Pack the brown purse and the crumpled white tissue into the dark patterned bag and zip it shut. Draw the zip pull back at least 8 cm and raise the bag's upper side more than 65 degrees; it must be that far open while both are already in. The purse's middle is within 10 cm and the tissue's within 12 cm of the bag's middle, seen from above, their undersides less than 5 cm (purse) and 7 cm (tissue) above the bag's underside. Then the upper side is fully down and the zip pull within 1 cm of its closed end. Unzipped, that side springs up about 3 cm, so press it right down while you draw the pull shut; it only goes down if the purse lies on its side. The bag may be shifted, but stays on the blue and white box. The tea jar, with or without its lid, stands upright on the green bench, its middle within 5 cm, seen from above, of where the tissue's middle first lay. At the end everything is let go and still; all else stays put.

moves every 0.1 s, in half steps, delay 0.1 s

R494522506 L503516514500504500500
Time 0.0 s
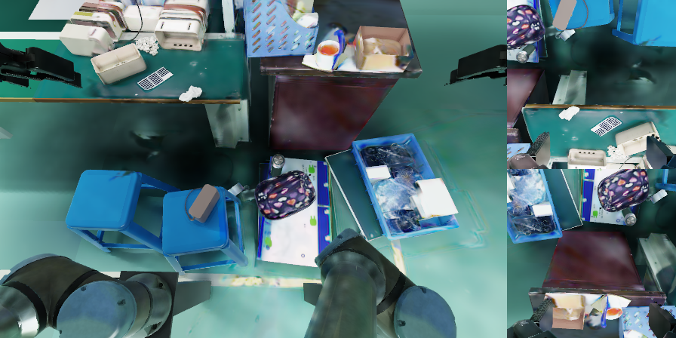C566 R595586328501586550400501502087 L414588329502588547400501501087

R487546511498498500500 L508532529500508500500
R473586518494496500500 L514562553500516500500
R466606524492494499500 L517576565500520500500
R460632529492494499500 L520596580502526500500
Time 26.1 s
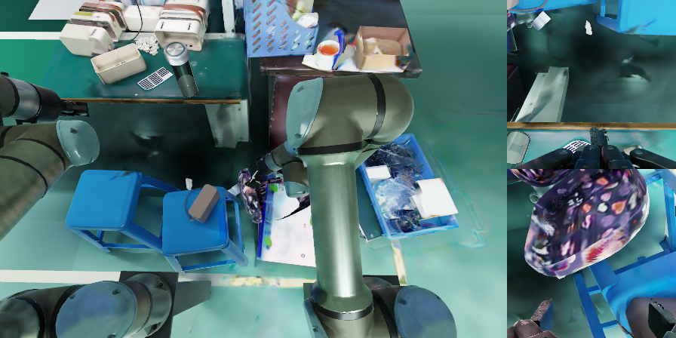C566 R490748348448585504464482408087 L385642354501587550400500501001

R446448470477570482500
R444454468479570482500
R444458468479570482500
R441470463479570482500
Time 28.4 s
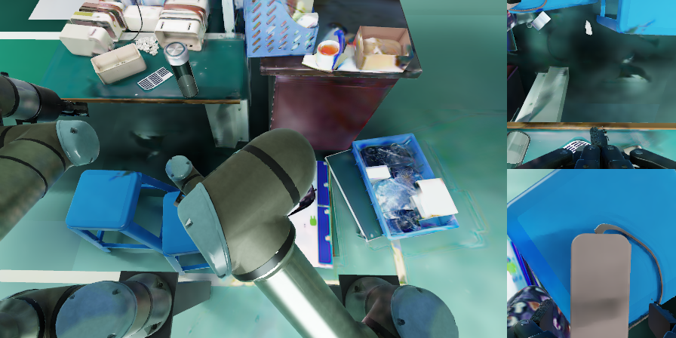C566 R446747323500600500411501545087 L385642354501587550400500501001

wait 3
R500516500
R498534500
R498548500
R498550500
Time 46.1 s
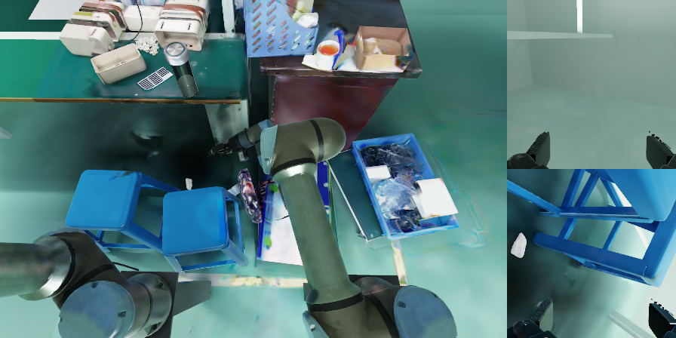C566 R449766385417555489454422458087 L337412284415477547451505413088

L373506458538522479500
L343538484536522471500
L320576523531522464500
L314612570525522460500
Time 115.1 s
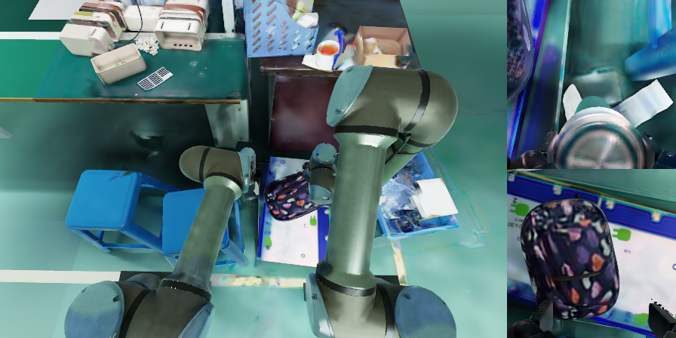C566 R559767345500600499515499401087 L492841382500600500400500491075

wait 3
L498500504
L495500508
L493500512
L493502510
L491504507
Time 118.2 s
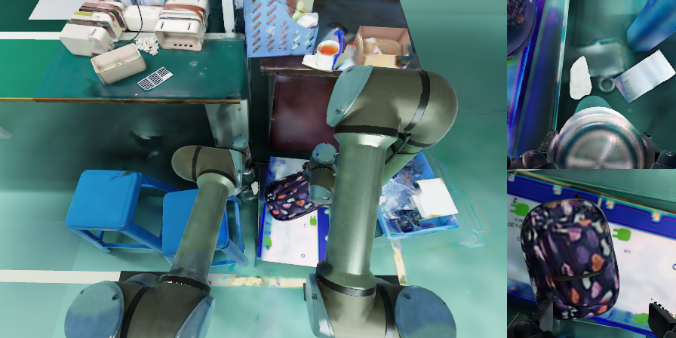C566 R559767345500600499515499401087 L488838400510600499401510491075

L502520548497502486490
L503524538495502488490
L504522532495500488490
L503514520496500494490
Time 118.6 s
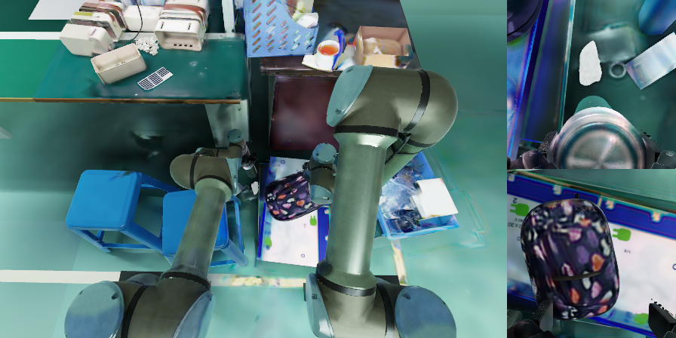C566 R559767345500600499515499401087 L489841408518598497402517491075

L499506508
hold
hold
L500496504
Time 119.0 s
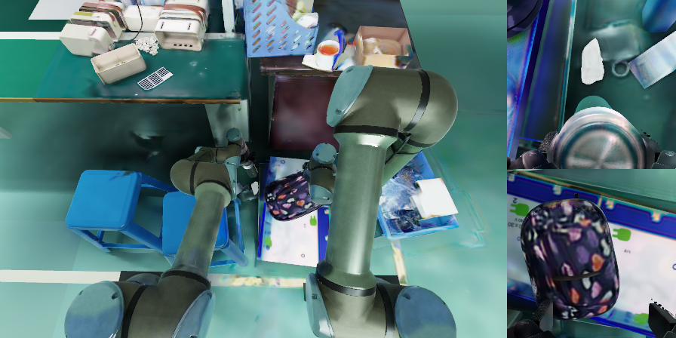C566 R559767345500600499515499401087 L489843408519598496402518491075

L500496504
L500496504
hold
hold
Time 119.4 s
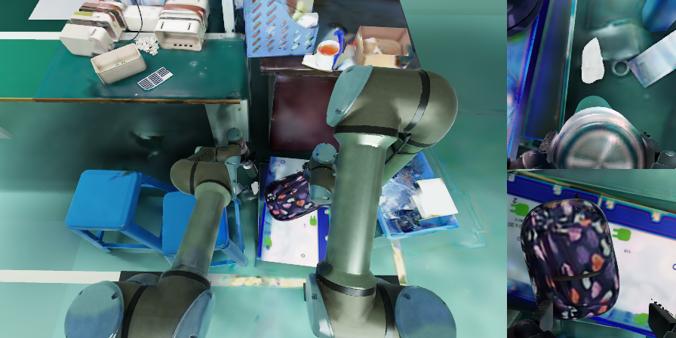C566 R559767345500600499515499401087 L489842409519598496402518491075

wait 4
L501510492500500494490
L501518484501500490490
L504526476501500486490
L502528468499500488490
L502520468497500492490
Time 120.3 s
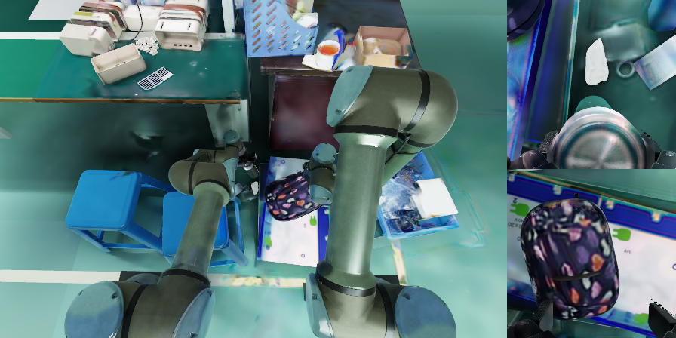C566 R559767345500600499515499401087 L490845407525597497404525491075

L501514466494502496490
L501508466492502497490
L500502472492502497490
L498502472490502499490
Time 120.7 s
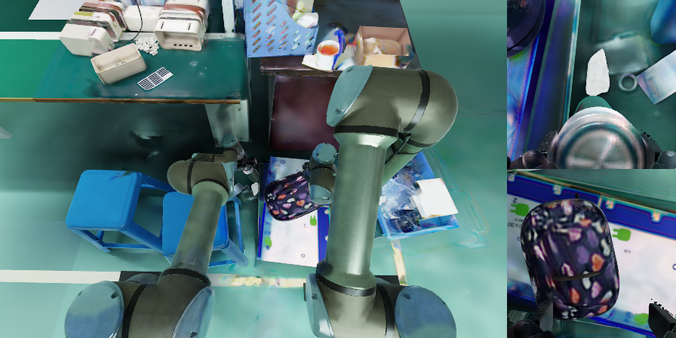C566 R559767345500600499515499401087 L490847401528596493404527491075

L500500472490502499490
L499500482494502500490
L501500490
hold
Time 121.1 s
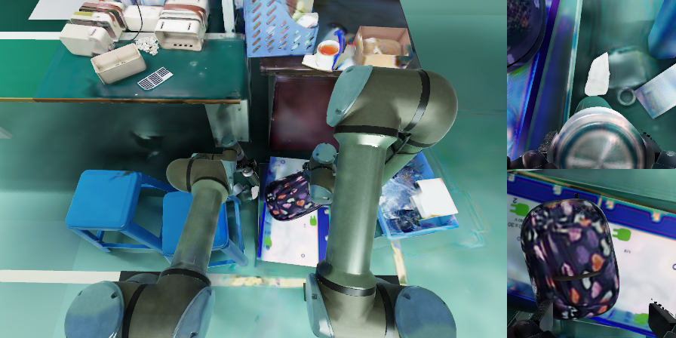C566 R559767345500600499515499401087 L489847398528595488404527491075

hold
hold
L499502488
L500502478498500500490
L500500470496502502490
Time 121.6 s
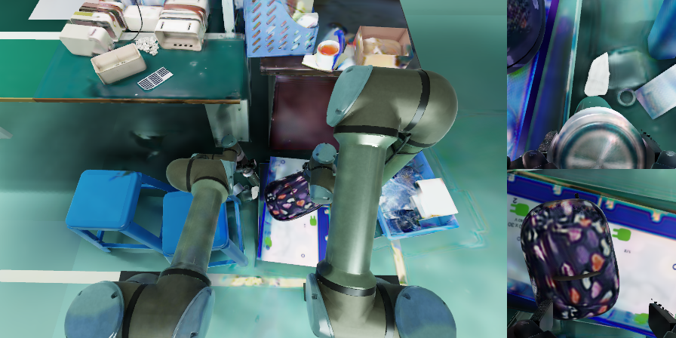C566 R559767345500600499515499401087 L489847396528595488404527491075

L500500472494502502490
L502500472494502504490
L504500472494500506490
L508498473493502510490
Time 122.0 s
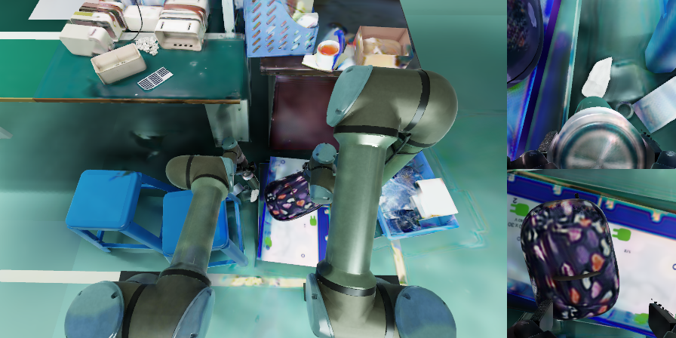C566 R559767345500600499515499401087 L490847391526595484404525491075

L508498475493502512490
L505500482495502508490
L503500492
L500500498
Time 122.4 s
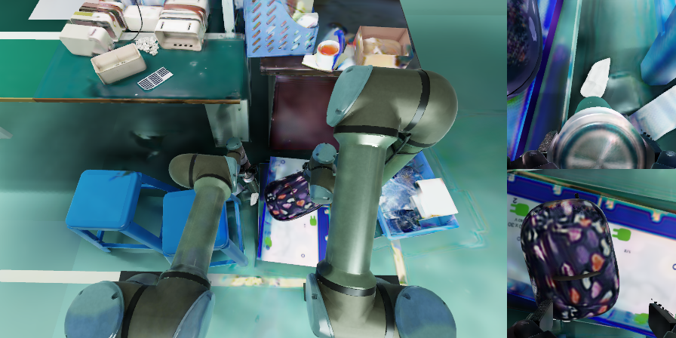C566 R559767345500600499515499401087 L490847388521596481402520491075

hold
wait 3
L501500490502500500490
L501500480
L504500470
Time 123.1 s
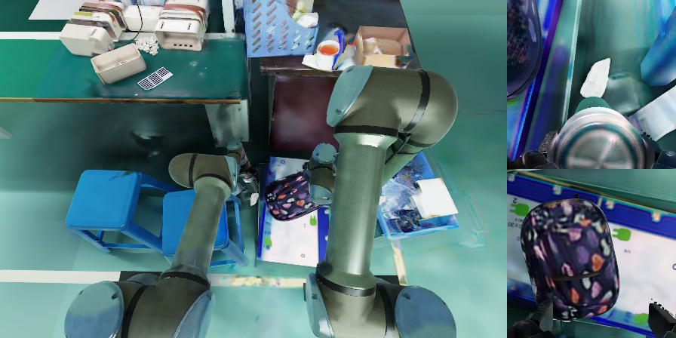C566 R559767345500600499515499401087 L491847386521596482402520491075

L504500472
L504500470500500504490
L504500470498500506490
L506500470495500508490
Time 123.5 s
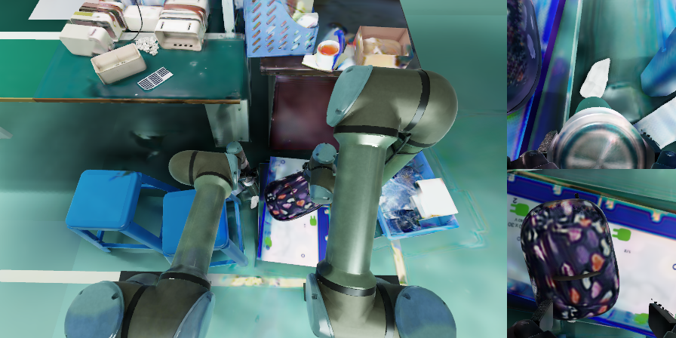C566 R559767345500600499515499401087 L491847381519596482402518491075

L504500472496500506490
L503500482
L501500492
hold
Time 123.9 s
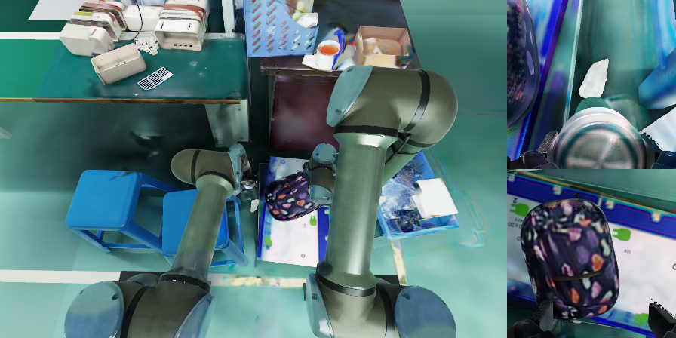C566 R559767345500600499515499401087 L492847377517596480402516491075

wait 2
L504488504500500506490
L507476509499500514490
L516464503499500520490
L519464491498500524490
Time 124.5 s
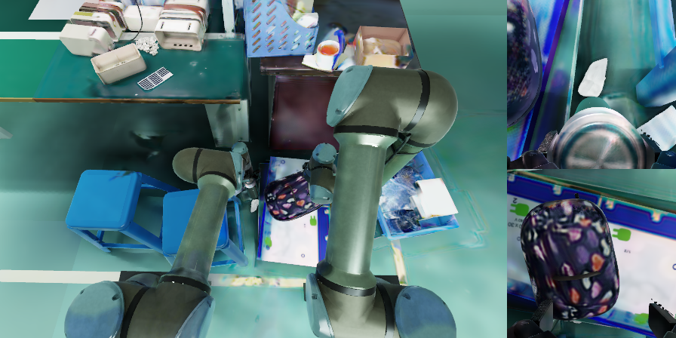C566 R559767345500600499515499401087 L493843378510597480401509491075

L518476471495500520490
L513488459493500514490
L508502448491500507490
L508504448494500506490
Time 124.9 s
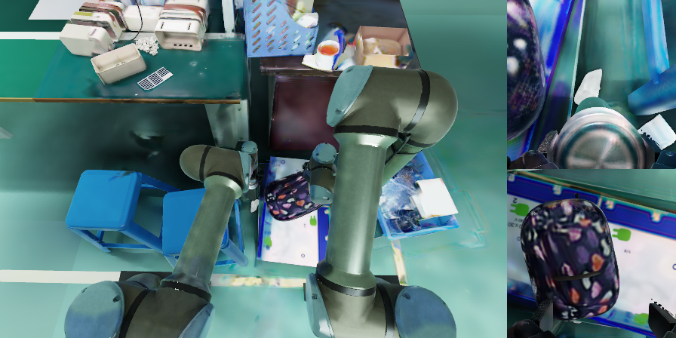C566 R559767345500600499515499401087 L496840372501597476400499491075

L503508464
L502508476
L499504490
L499504492
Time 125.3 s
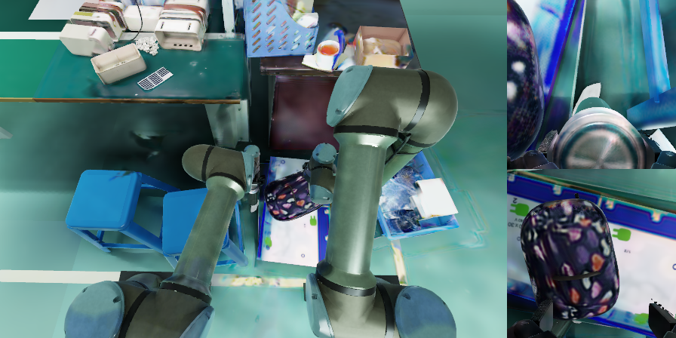C566 R559767345500600499515499401087 L496841368500597475400497491075

L498504494
hold
L498502496
L498502496
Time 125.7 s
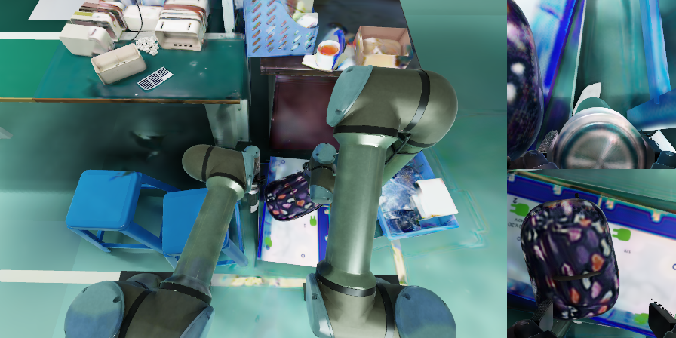C566 R559767345500600499515499401087 L496841367500597475400497491075

L498502496
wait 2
L500502496
L500504496
L496504494
L492502493
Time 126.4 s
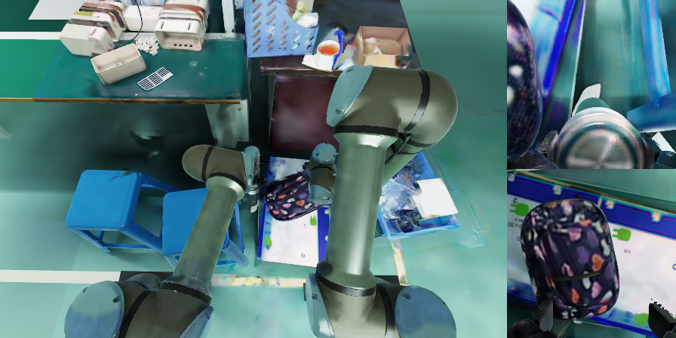C566 R559767345500600499515499401087 L496842366499597475400497491075

L488500495
L488498499
L492498501
L496498502
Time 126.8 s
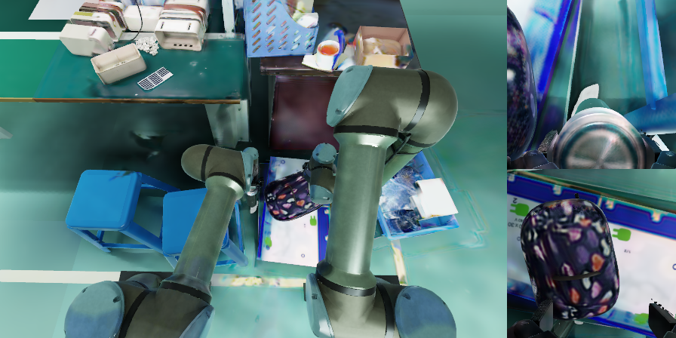C566 R559767345500600499515499401087 L494842365499597474400497491075

L500498502
L500498502
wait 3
L494498500
L488498495
L484498493
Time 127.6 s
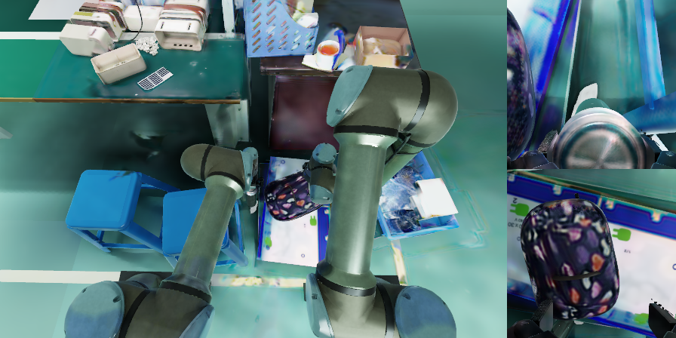C566 R559767345500600499515499401087 L493842365499597475400497491075

L486500493
L486500493
L486500493498500500490
L490500495
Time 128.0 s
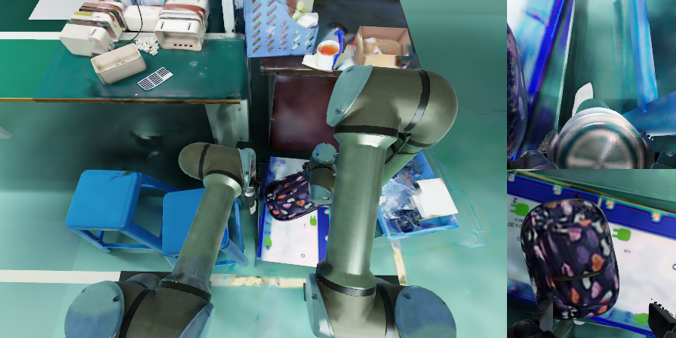C566 R559767345500600499515499401087 L491842364499597474400497491075

L496500498
hold
hold
L501492508
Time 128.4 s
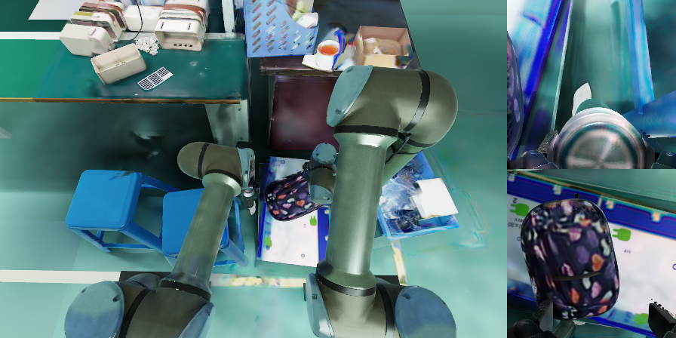C566 R559767345500600499515499401087 L490841364499597474400497491075

L503484516
L507486535504500496490
L513492547511500491490
L512504555513500487490
L509512547511500485490
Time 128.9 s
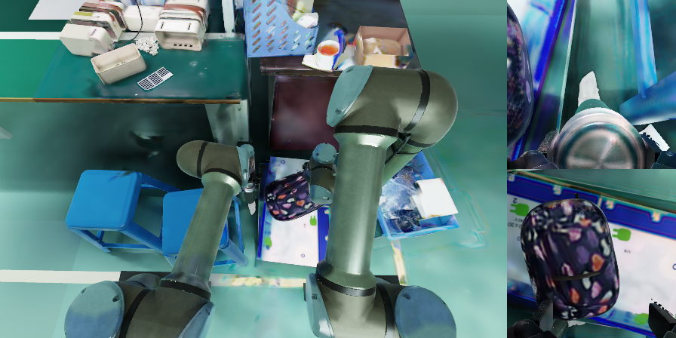C566 R559767345500600499515499401087 L492839371504598479400502491075

L499522536507500482490
L494526522504500478490
L489528511499500480490
L489526507499500482490
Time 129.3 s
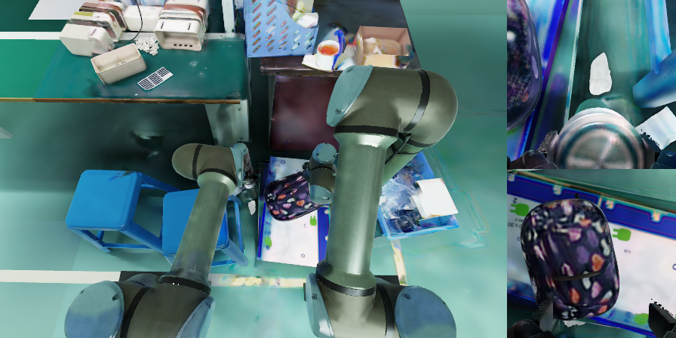C566 R559767345500600499515499401087 L491843377516597482401514491075

L494518502499500490490
L498510498
L502502498
L500502496
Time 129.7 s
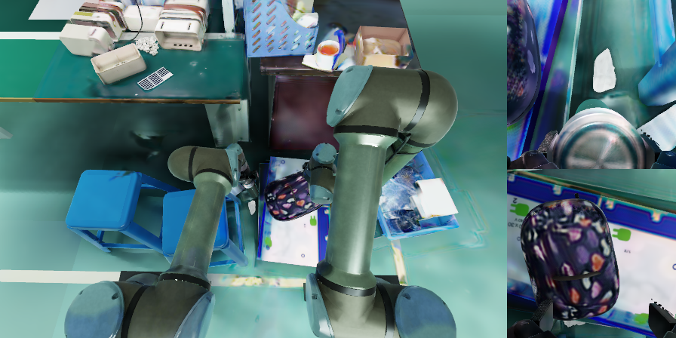C566 R559767345500600499515499401087 L491845378520596482402518491075

L500502496
L500502496
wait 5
L502506496496502502490
L505510490492502501490
L503510486492502505490
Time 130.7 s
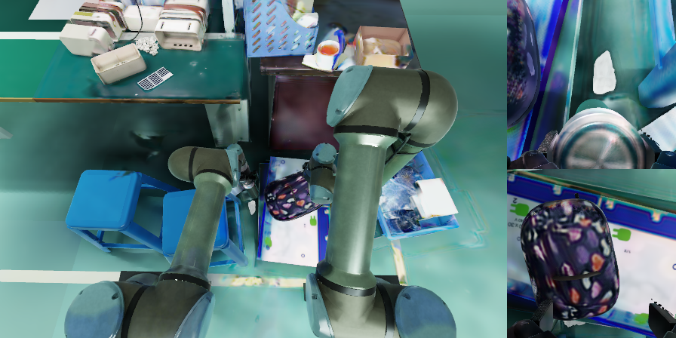C566 R559767345500600499515499401087 L491846377519596479402518491075

L501504484495500510490
L499502486499500514490
L499498486499500514490
L497498486499500514490
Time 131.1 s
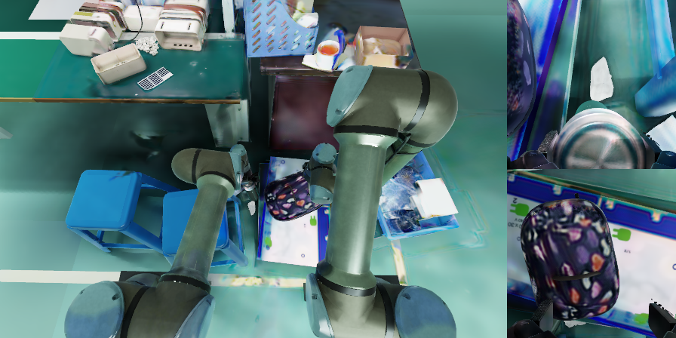C566 R559767345500600499515499401087 L491847374513597477401511491075

L499498484499500516490
L499498486501500516490
L499498488501500514490
L499498486499500512490
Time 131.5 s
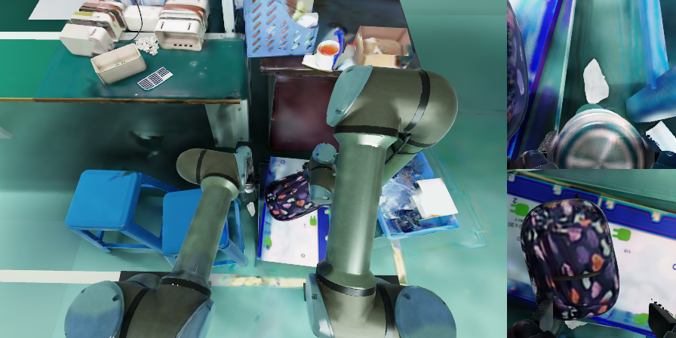C566 R559767345500600499515499401087 L491847370504597477400502491075

L501498484499500512490
L499496480497500510490
L499496480495500508490
L499496490
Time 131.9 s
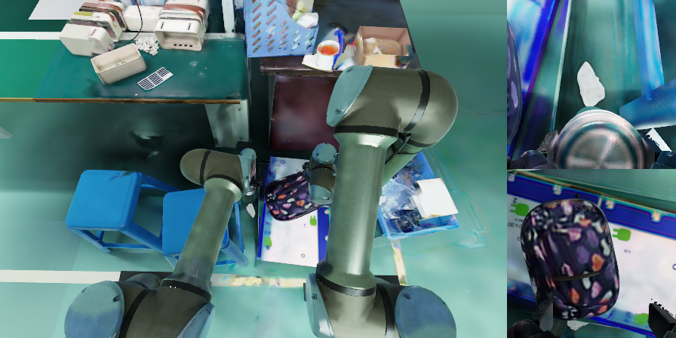C566 R559767345500600499515499401087 L491847366498597475400496492075

hold
L500496506
L500496506
L500498504
hold
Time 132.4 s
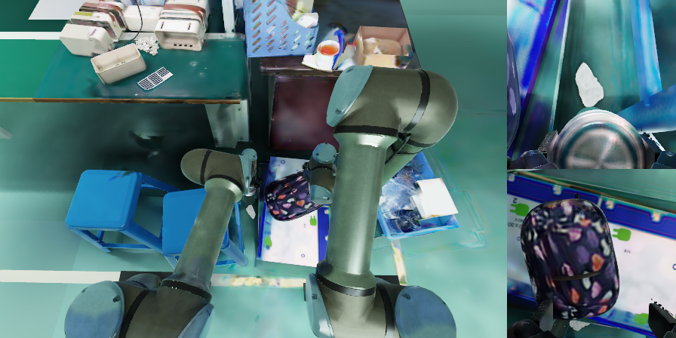C566 R559767345500600499515499401087 L491846366497597474400495492075

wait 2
L505496508500500498490
L511494515498500494490
L509494513499500490490
L504498504497500488490
